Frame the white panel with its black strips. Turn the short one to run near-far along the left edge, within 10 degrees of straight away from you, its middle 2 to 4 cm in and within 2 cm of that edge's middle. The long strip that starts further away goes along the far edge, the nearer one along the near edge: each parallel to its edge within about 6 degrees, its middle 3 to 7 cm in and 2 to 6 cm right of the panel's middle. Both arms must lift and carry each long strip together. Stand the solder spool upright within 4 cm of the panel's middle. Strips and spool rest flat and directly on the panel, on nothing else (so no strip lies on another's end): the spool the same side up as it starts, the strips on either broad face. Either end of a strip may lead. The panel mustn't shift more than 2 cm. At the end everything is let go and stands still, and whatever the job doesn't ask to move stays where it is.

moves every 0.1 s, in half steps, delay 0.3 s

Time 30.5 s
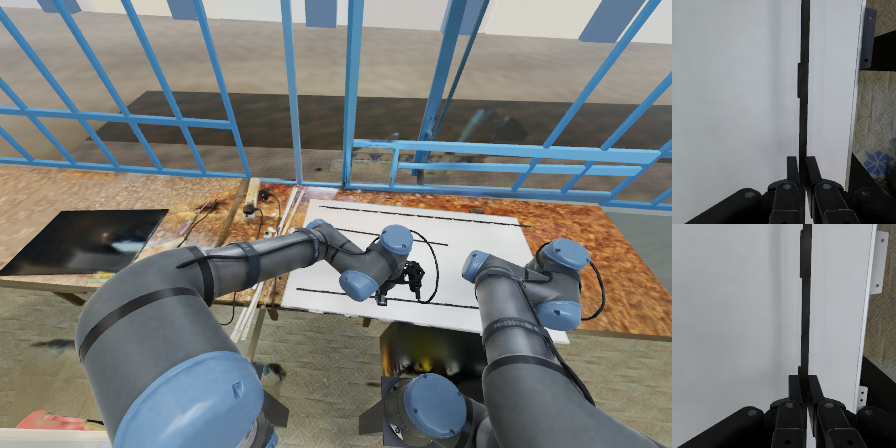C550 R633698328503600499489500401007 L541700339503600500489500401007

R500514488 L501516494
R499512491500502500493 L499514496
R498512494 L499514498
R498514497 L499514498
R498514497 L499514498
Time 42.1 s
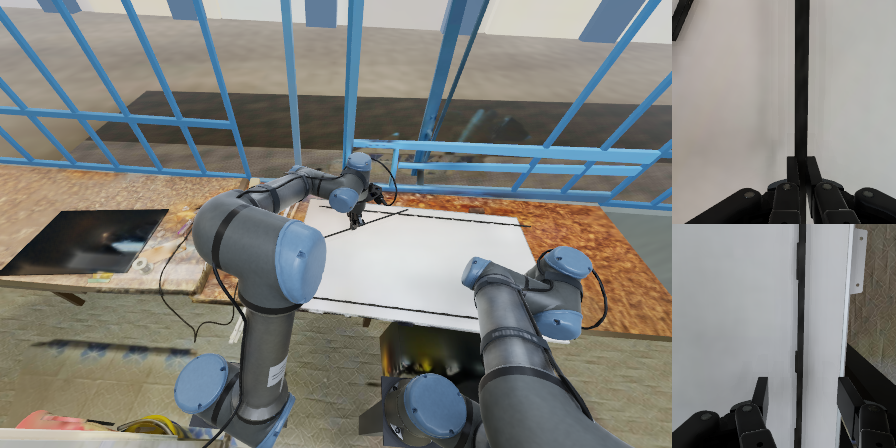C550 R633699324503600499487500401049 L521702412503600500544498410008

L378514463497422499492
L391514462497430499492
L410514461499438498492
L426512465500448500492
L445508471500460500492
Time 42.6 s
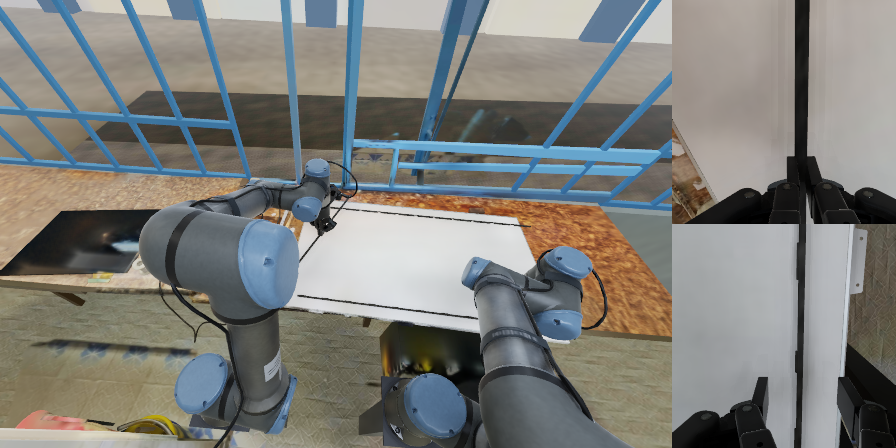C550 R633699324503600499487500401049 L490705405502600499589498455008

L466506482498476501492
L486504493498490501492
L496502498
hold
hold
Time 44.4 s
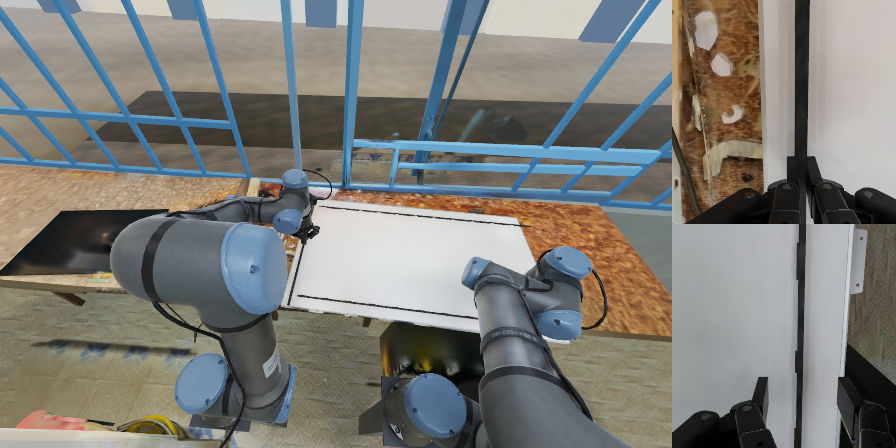C550 R633699324503600499487500401049 L476709399502600500599498487008

L500508500
L500510500
L502510499
L502510499
L502506499
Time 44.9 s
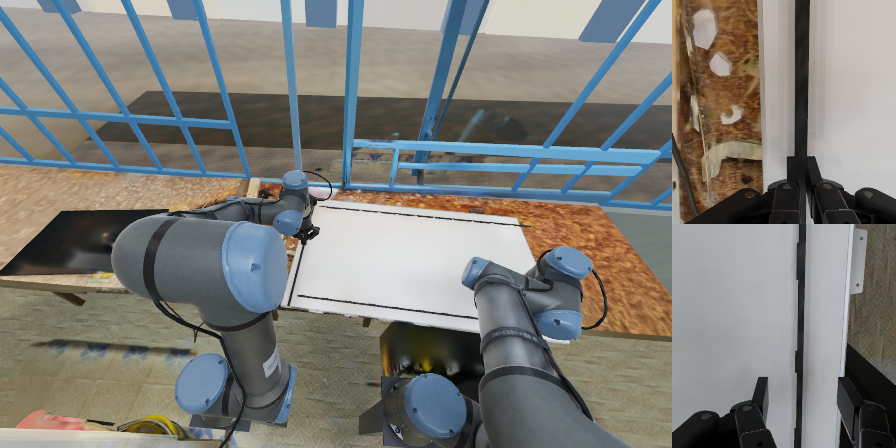C550 R633699324503600499487500401049 L476710399502600500599498487008

L502504499
hold
hold
L499502498500500500540
L499502498500500500540
L500488500500500500540
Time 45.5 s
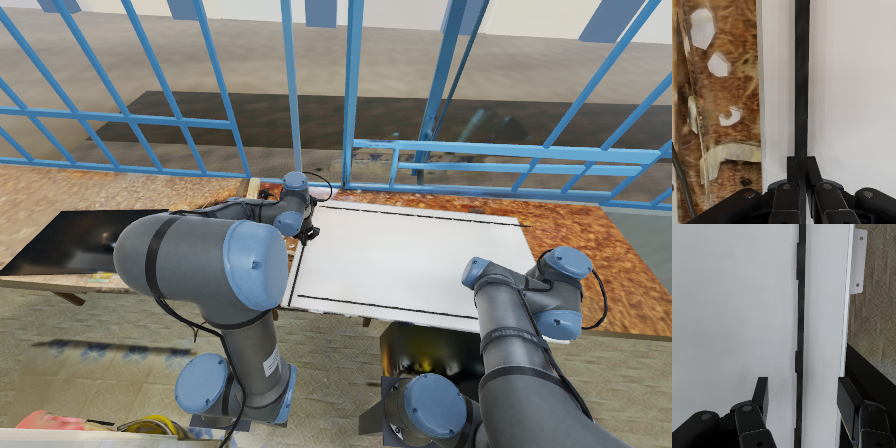C550 R633699324503600499487500401049 L477711399502600500599498487008

L501474502500500500540
L499464503500500500540
L500464500502500499540
L498464501502500499533
L498464501502500499521
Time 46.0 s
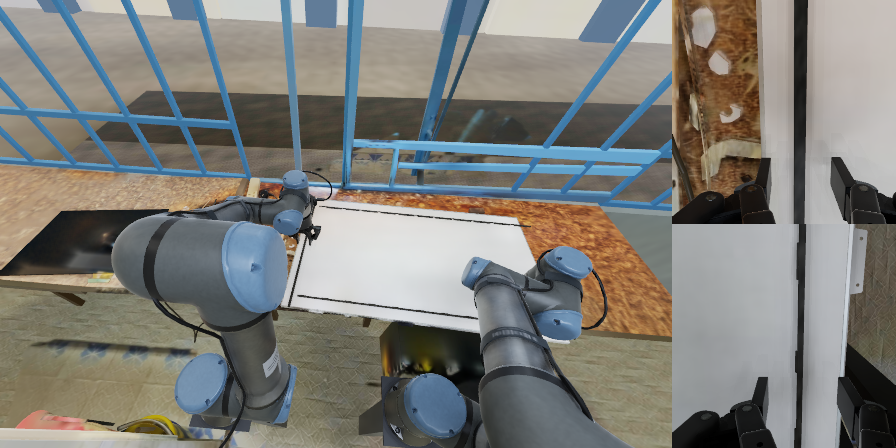C550 R633699324503600499487500401049 L477709399502600499599498487049

L499476503500500500509
L501488502
hold
hold
hold
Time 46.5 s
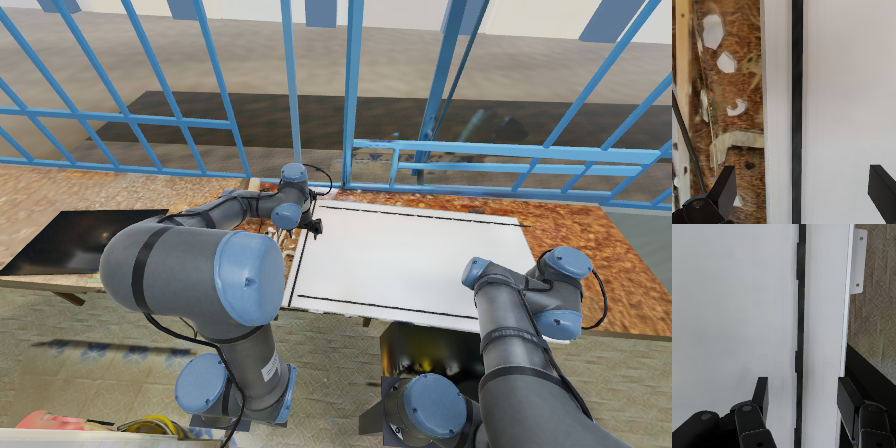C550 R633699324503600499487500401049 L477703399503600499599497487087

L490500507
L462500518500496500500
L416504536500490500500
L370508550501484502500
L328512556501480502500
L291512554501478502500
L259514542500474500500
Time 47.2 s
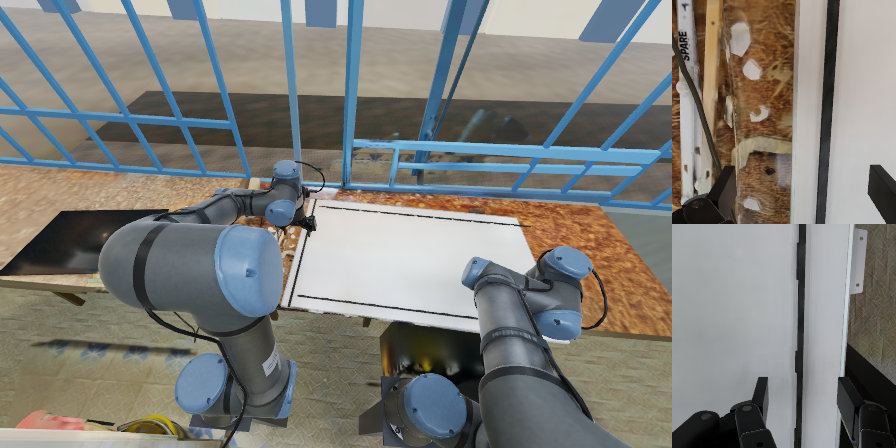C550 R633699324503600499487500401049 L468703403503600500600497491087

L235516524500472500500
L217518500501470502500
L211518473499470503500
L211520444499470503500
L226520419498470501500
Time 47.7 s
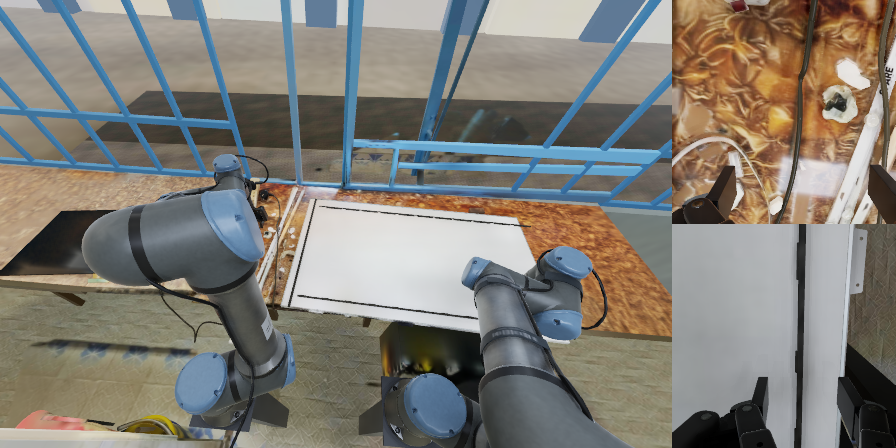C550 R633699324503600499487500401049 L417706412502600500599498510087

L246518399500472500500
L276516389500474500500
L308514387500478500500
L348514397500482500500
L387510416498486501500
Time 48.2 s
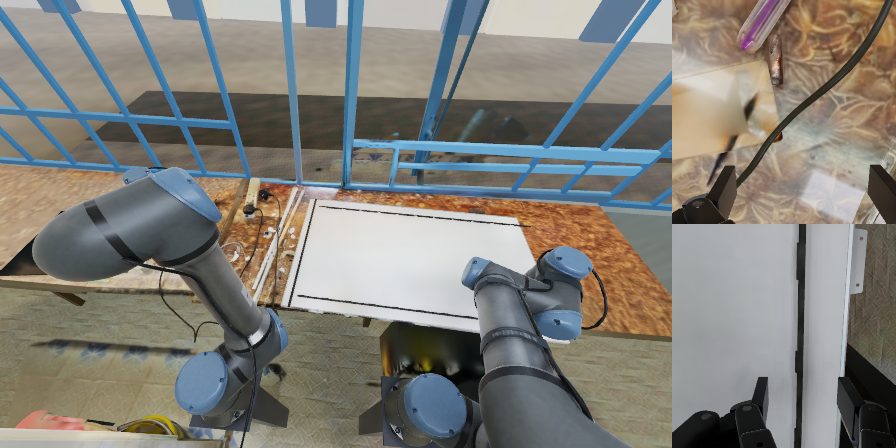C550 R633699324503600499487500401049 L355710396500600500595500532087

L433508446498492501500
L470504477
L491502494
hold
hold
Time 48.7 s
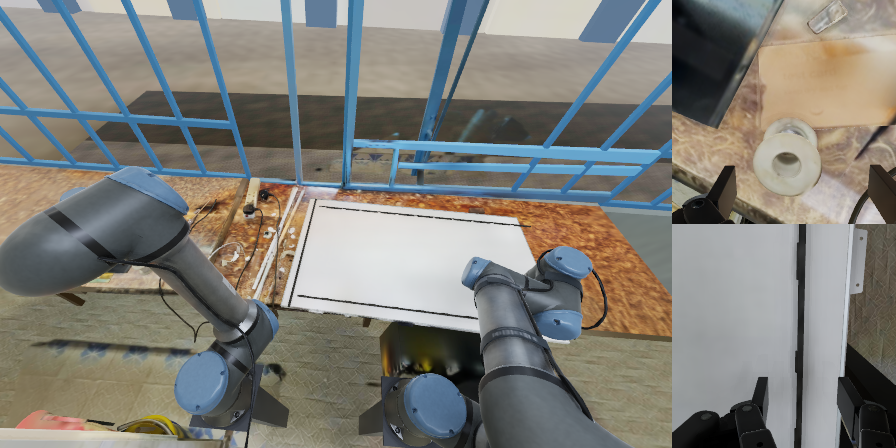C550 R633699324503600499487500401049 L327712378500600500590500543087

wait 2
L499508498500500500492
L498514497500500500492
L498518497500500500493
L499518496
L501516497
L501514497
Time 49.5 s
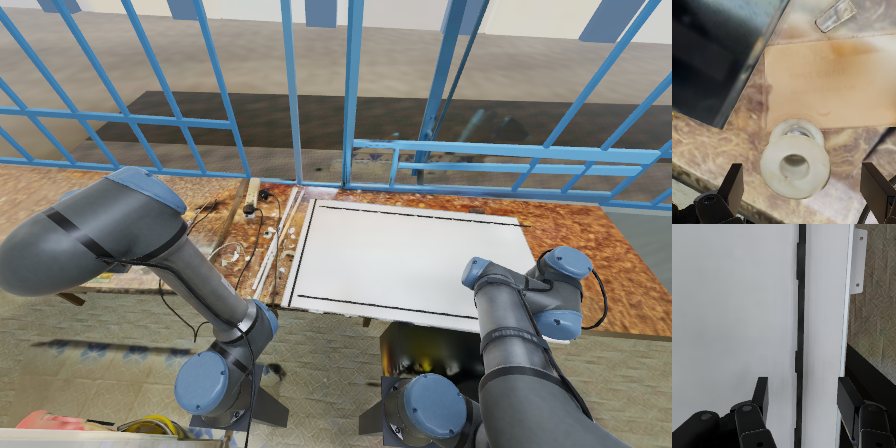C550 R633699324503600499487500401049 L326714377500600500590500543079

L499512498
L501512497
L501512497
L502510499
L500508500
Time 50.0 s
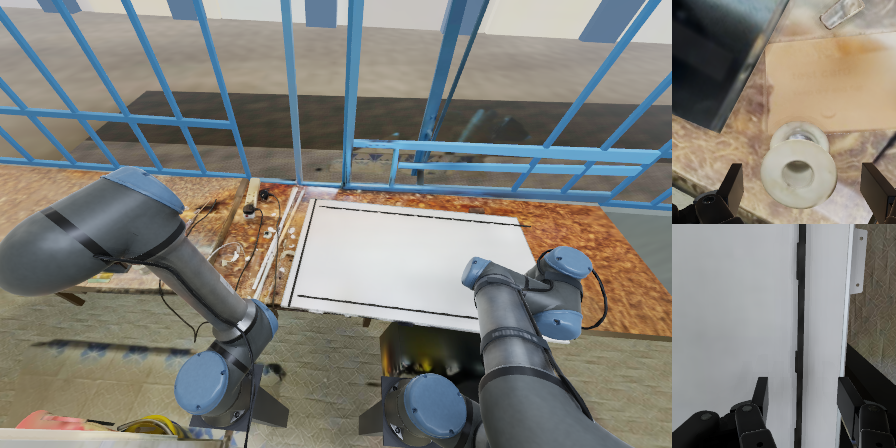C550 R633699324503600499487500401049 L326717377500600500590500543079

L502508499
L502508499
L501508497
L499508498
L501508497
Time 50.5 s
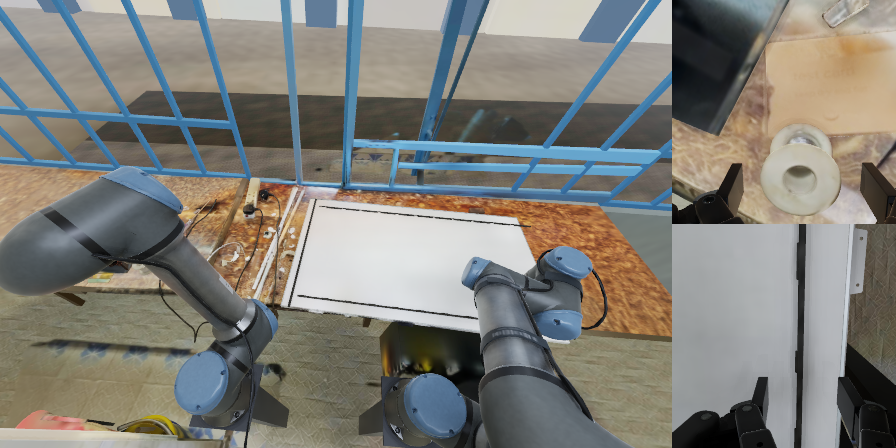C550 R633699324503600499487500401049 L326718377500600500590500543079

L502508499
L502506499
L500506500
L502506499
L501508497
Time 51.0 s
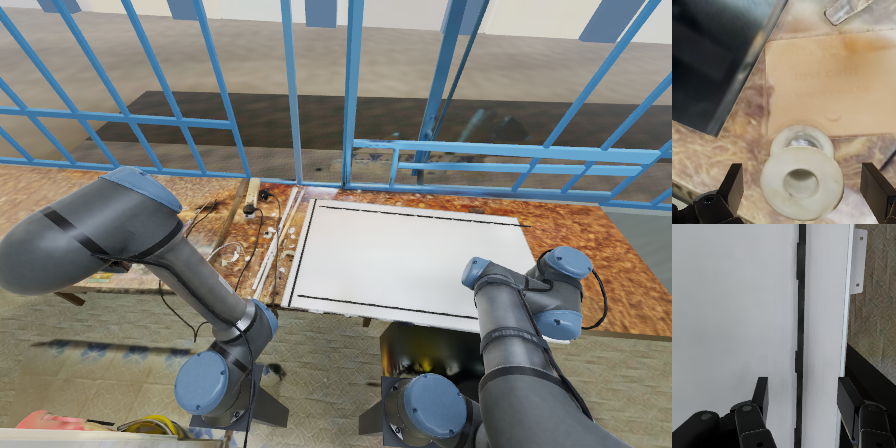C550 R633699324503600499487500401049 L326720377500600500590500543079

L501508497
L501506497
hold
hold
hold
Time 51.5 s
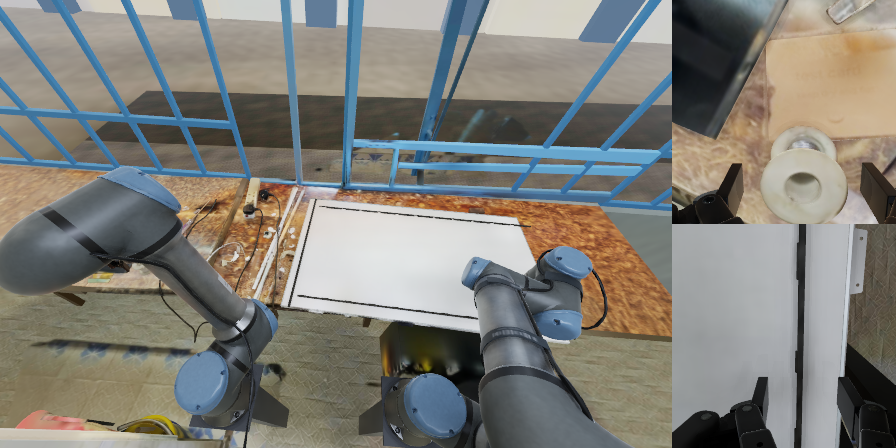C550 R633699324503600499487500401049 L326721377500600500590500543079

hold
L500500500500500500460
L500500500500500500460
L500498500500500500460
L500498500500500500460
L500496500500500500460
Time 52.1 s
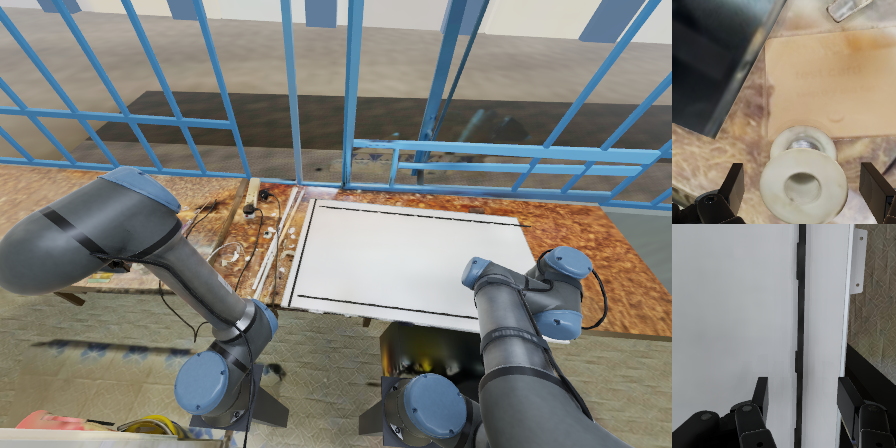C550 R633699324503600499487500401049 L326721376500600500590500543070

L500494500500500500460
L500482500500500500460
L498470501
L497462502
L497464502
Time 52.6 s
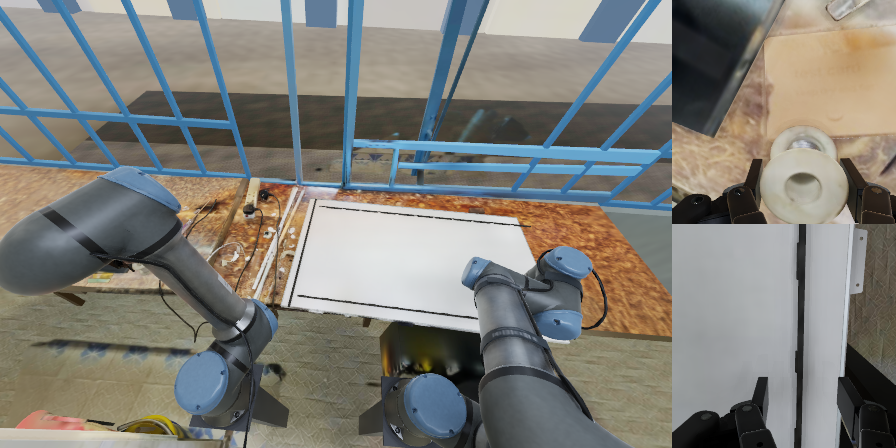C550 R633699324503600499487500401049 L326721376500600499590500543054

L498464501
L498464501
L498468501
L498468501
L498466501
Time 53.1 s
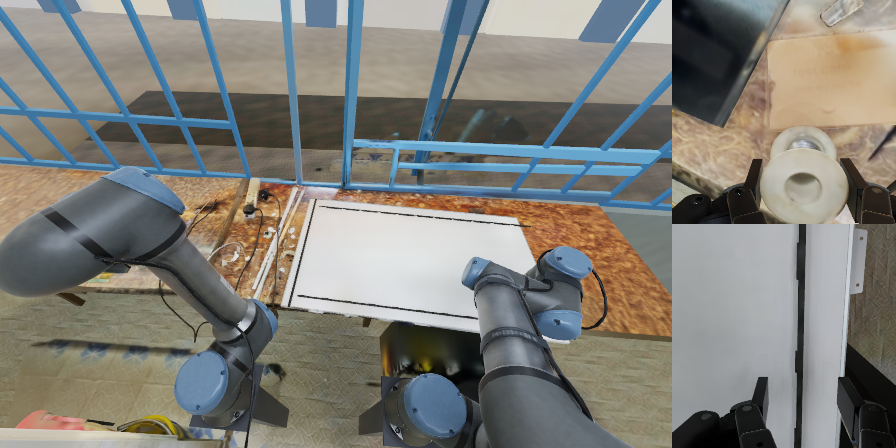C550 R633699324503600499487500401049 L326714376500600499590500543054

L498462501
L498464501
L498464501
L498464501
L498462501
